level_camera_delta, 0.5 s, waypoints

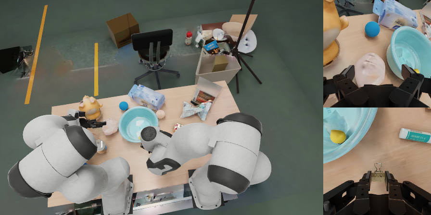R -61 1097 297, 1 100 6, 99 0 -17, 25. L -377 1033 447, 54 72 44, 84 -42 -34, 85. Camera 1179, -1 89 47, 100 1 0

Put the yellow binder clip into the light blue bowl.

R465433580496467499475 L500500500
